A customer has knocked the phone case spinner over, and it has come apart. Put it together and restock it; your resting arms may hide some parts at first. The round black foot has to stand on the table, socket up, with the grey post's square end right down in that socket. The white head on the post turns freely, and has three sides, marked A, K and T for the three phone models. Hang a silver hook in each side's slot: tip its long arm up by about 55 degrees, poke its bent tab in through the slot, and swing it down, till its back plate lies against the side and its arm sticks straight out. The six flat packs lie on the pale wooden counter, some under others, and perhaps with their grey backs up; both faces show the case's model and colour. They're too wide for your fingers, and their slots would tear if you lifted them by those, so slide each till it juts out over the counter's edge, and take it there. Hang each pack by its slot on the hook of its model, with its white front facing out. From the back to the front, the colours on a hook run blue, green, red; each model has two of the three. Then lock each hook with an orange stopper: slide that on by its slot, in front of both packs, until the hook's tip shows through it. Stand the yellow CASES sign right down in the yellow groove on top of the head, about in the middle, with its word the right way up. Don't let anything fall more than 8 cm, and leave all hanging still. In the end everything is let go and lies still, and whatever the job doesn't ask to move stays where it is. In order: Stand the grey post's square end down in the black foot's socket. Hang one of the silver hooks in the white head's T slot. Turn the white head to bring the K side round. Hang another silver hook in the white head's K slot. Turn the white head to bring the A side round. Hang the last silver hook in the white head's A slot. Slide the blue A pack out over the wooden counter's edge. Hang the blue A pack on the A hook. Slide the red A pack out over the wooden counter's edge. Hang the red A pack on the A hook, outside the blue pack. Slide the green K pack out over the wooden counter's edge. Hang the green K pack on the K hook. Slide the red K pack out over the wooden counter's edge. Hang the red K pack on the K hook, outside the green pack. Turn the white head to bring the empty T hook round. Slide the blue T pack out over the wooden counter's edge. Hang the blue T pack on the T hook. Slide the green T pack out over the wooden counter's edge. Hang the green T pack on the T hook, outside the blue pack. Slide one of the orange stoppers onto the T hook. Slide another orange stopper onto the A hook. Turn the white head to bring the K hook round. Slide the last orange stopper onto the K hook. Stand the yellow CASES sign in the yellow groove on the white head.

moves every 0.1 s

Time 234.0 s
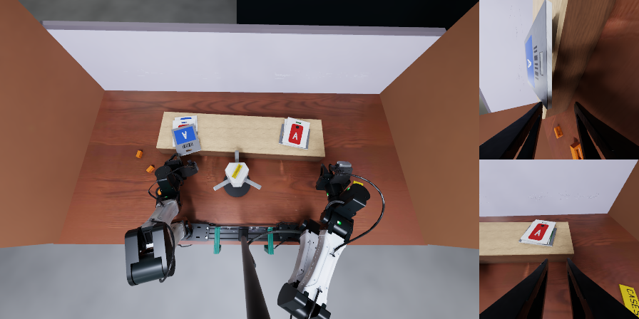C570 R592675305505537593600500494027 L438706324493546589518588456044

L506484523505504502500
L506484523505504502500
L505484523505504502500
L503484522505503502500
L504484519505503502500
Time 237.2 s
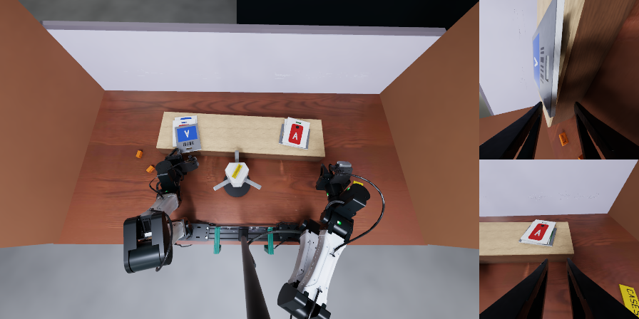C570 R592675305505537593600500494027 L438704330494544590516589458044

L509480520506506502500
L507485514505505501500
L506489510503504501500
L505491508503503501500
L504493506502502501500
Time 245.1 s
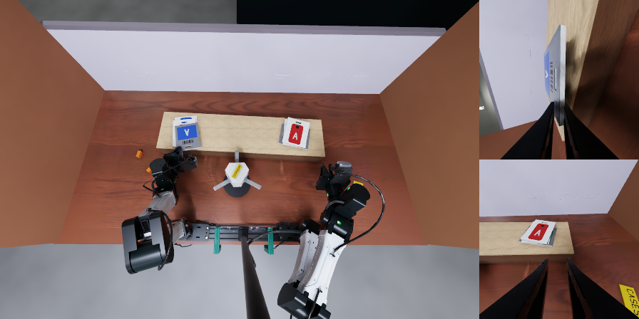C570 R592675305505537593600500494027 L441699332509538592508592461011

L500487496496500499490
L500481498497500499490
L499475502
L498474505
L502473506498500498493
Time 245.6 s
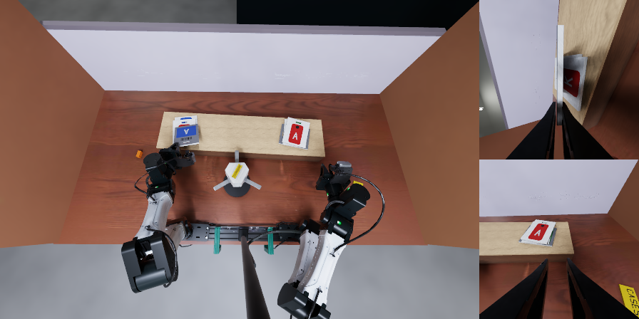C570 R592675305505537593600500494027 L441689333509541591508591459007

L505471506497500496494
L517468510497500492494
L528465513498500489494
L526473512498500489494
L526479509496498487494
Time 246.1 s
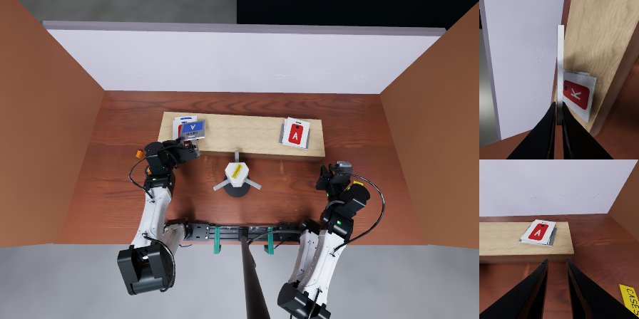C570 R592675305505537593600500494027 L450679335517546587515586452006

L531483509493497486494
L538484510492497484494
L524488509495496488494
L523490506493495488494
L528491503491495488494
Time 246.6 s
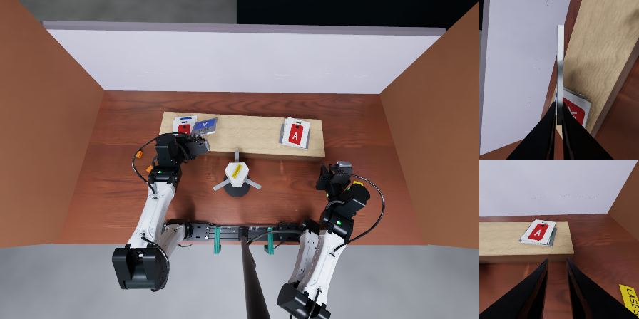C570 R592675305505537593600500494027 L463675337525551582526578444006

L538486504491496486494
L527487505493495489494
L526488502492495489494
L530490499491495489494
L538487497490496488494
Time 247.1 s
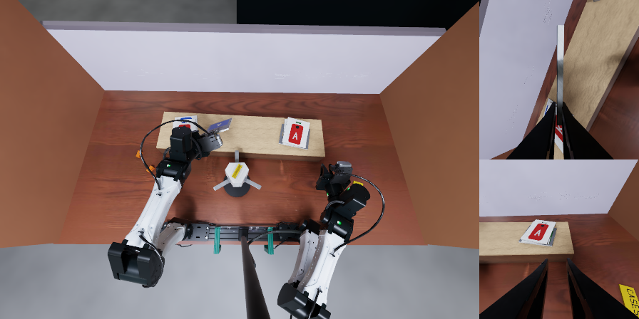C570 R592675305505537593600500494027 L478670335533556576535567435007

L529488500493495490494
L527488498492494491494
L530490494491494491494
L536487491490494491494
L527488495492494492494
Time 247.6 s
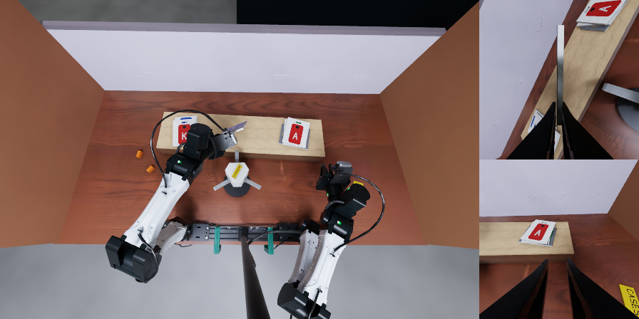C570 R592675305505537593600500494027 L493666331539561569542555428007

L526488493492493492494
L528489490491493493494
L535488486490494492494
L526489491493494493494
L525492491492493493494
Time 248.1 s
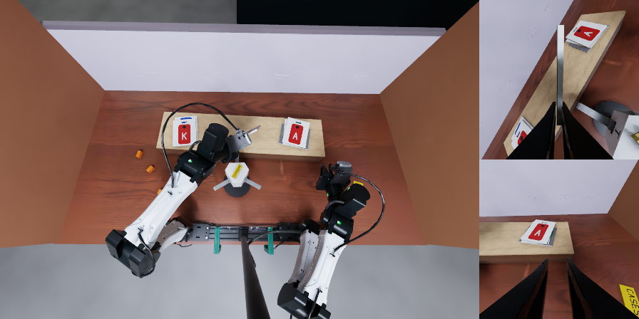C570 R592675305505537593600500494027 L505662325543565562547543423007

L528495487489492494494
L536496484488492493494
L526496491492492494494
L524498491491491494494
L526502488488490495494
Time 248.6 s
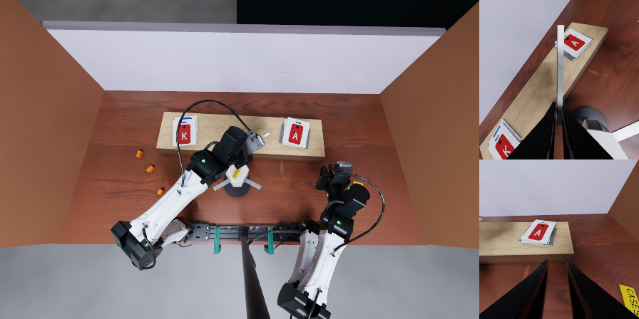C570 R592675305505537593600500494027 L517661318546570555553528420007

L535503484486490494494
L527502489490491495494
L525503488490490496494
L526503484489490497494
L533504479488490496494
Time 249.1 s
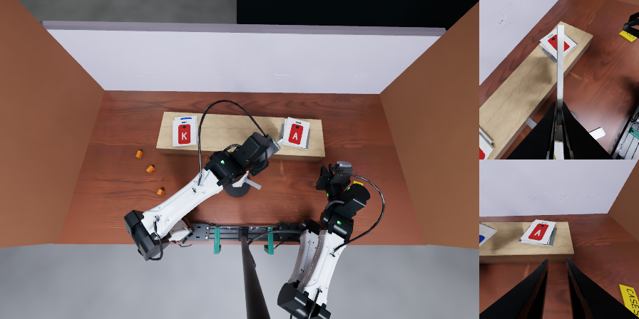C570 R592675305505537593600500494027 L530663309546576545558512419007

L525504485490490496494
L522506483490489498494
L522507479489488499494
L526509475489488499494
L517516472488485502494
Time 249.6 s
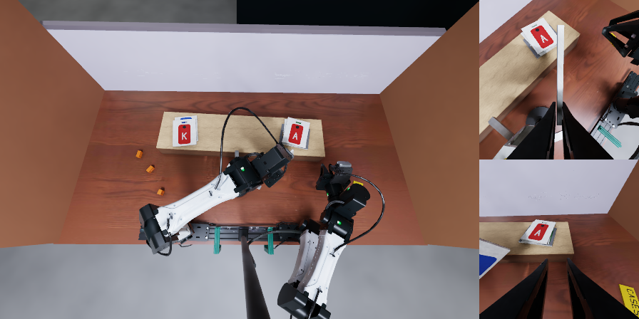C570 R592675305505537593600500494028 L540666298544582536564499423007

L506521471487483505494
L501519477490484505494
L496519479492483506494
L490521477492483508494
L488522477493483509494
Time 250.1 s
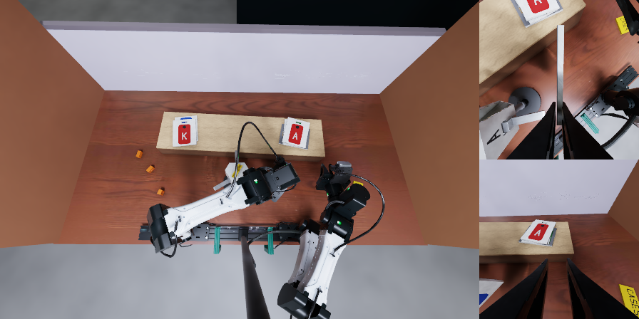C570 R592675305505537593600500494028 L539673285532591528575493435007

L486524479494483510494
L484525481495484511494
L483526483496485511494
L484524487498488510494
L484522491499489510494
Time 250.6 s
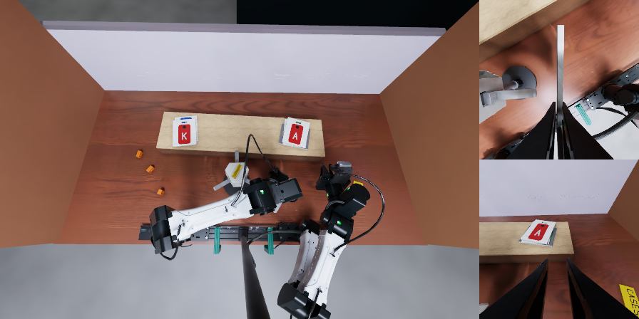C570 R592675305505537593600500494028 L535678276521595524584495447007

L484520493500491510494
L485518495500492509494
L486517496501494509494
L486515500501495507494
L486513502501497506494
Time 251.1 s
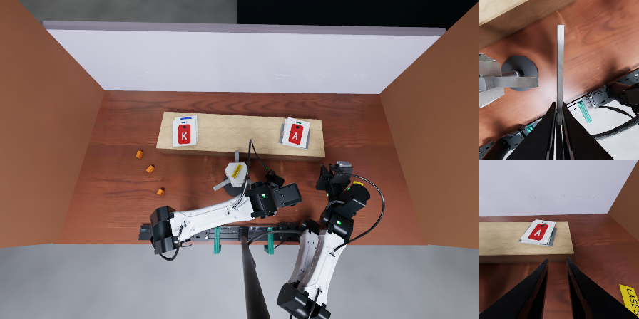C570 R592675305505537593600500494028 L532681273515596522588497452007

L487511503502498505494
L488507504502498504494
L488504505502498503494
L490502505502498502494
L491502505502498502494
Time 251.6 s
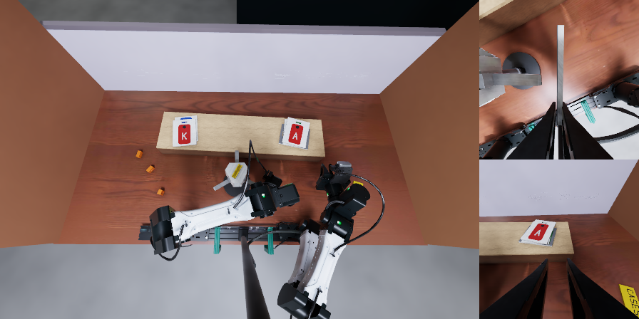C570 R592675305505537593600500494028 L530683273512597522588499453007

L492502504502499502494
L492502503
L492502503502499502494
L492502503
L492502504
L492502504
L493502503
L493502503
L493502503
L493502503
L493502503
L493502503
L495501503
L496500504
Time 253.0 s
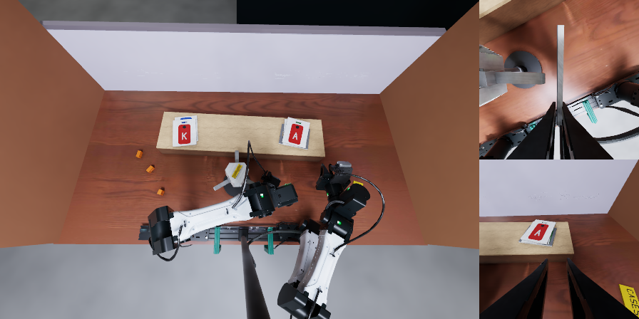C570 R592675305505537593600500494028 L529683273511597522588500453007

L497500504
L498500503
L498500502
L498500502
L498500502
L498500502
L498500502
L499500502
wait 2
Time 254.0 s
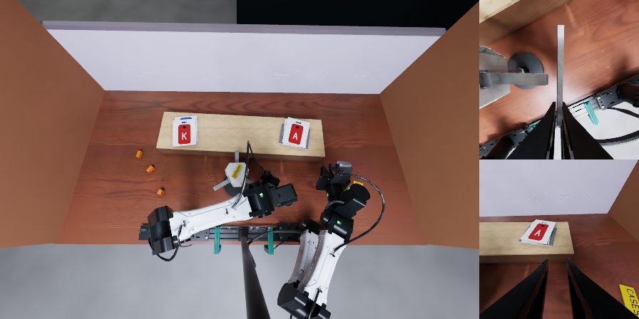C570 R592675305505537593600500494028 L528683274511597523589501454007

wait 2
L498501501
L496501501500501500494
L494502501
L495501502500502499494
L497500501
hold
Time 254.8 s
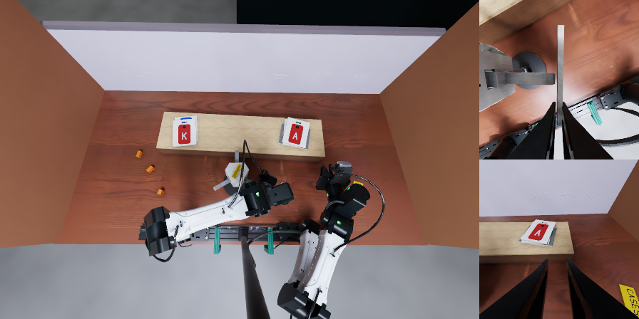C570 R592675305505537593600500494028 L526684275511597524588502453007

hold
hold
hold
hold
L500501499
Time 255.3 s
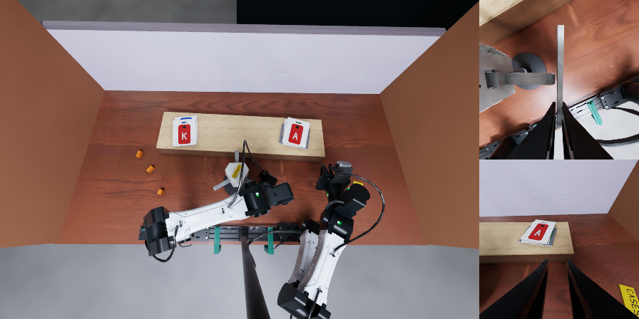C570 R592675305505537593600500494028 L526684275511597524588502452007

L499501500498501499494
L497501501
L496501501
L496501500
L496501500
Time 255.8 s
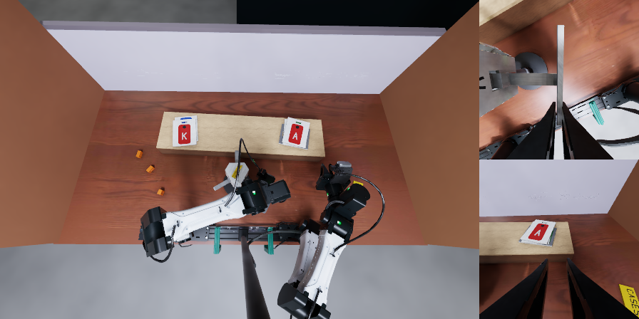C570 R592675305505537593600500494028 L524684276512597523588501452007

L496501501
L496500501
L498500500
hold
hold
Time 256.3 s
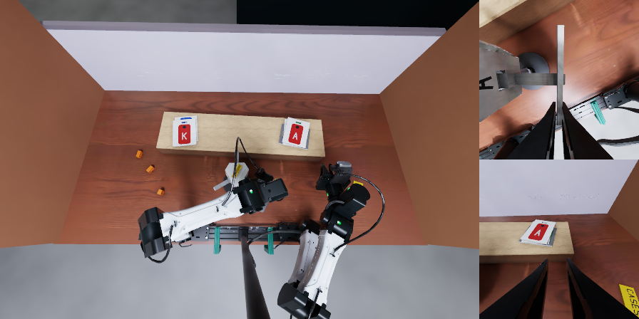C570 R592675305505537593600500494028 L523684277512597523588501452007

hold
hold
hold
hold
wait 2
L496501502
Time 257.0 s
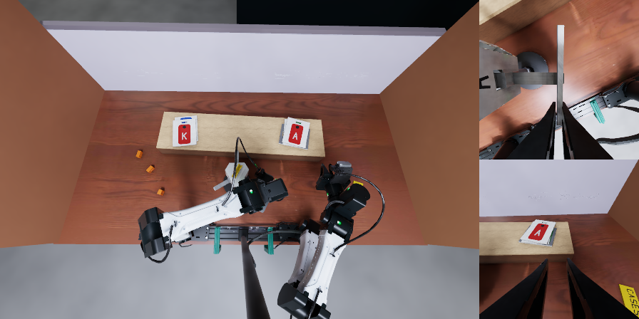C570 R592675305505537593600500494028 L523684276512597522587500451007

L493501504
L489500506
L489499506
L492499505
L494499504
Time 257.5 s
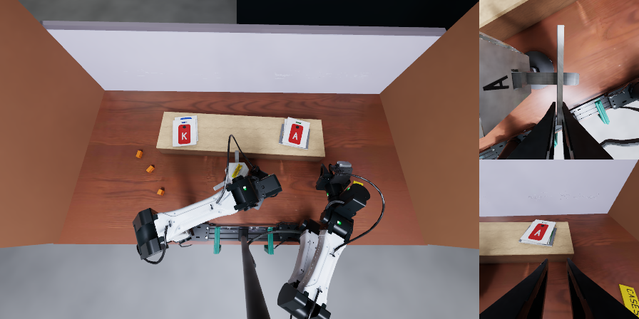C570 R592675305505537593600500494028 L519685279512597522588500452007

L494500503
L493500504
L495500503
L496501503
L496502502
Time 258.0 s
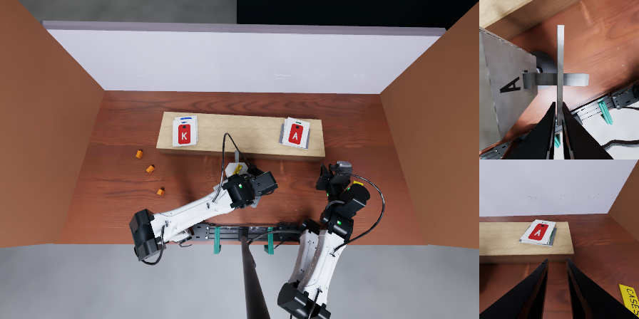C570 R592675305505537593600500494028 L517685280512597522588500452007

L497502501
hold
hold
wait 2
L501500500500500501514
L501500499500500501510
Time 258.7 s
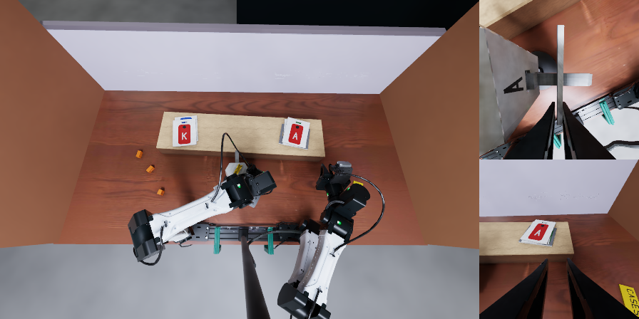C570 R592675305505537593600500494028 L516685281512597522587500452013

L501500499500500500507
hold
hold
hold
hold
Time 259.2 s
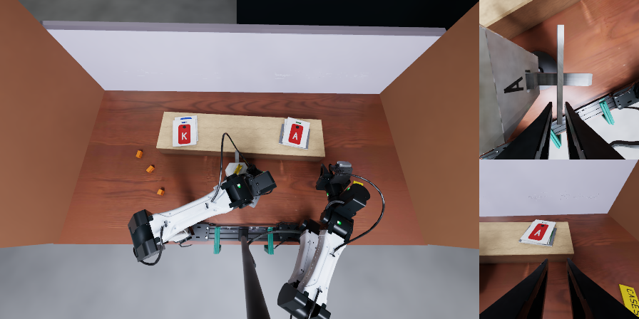C570 R592675305505537593600500494028 L516685281512597522587500452016

hold
R500503514497502502540 L500496499
R499506528494503503540 L499491498
R501509539491506504521 L499487498
R505505541491510503500 L500482499
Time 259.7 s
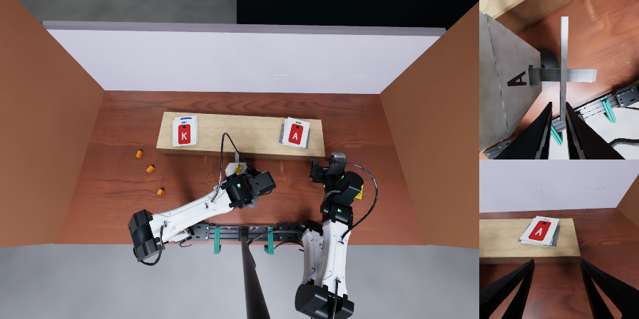C570 R590680314503545589600502495069 L515685280510597521587501452016

R507500542492511503500 L503478499
R508496529496510502500 L504481500502499497500
R507496529497510502500 L505482501501499496500
R505496534496509502500 L506481501499498495500
R503495544495509502500 L506479501498497493500
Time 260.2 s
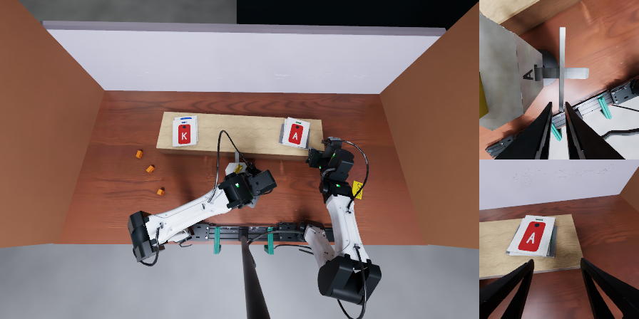C570 R591684328509557582599504486069 L515681279512597521587499452016

R503496532497507502500 L506482501498497494500
R503495532498507502500 L507482503497496492500
R503495537497507502500 L509480506495494489500
R501498545494508503500 L511477507494493486500
R500499531496506502500 L510480505495495488500
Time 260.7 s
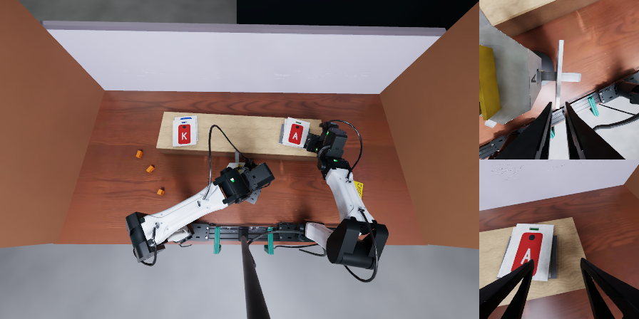C570 R591686342513565575597505478069 L517676281519597516590489457016

R500499531496507502500 L512478505495496487500
R500500535495507502500 L514476507494495485500
R499501545494507503500 L515472510494494483500
R500501532496506502500 L513477506495496486500
R500500532496506502500 L511477507494496486500
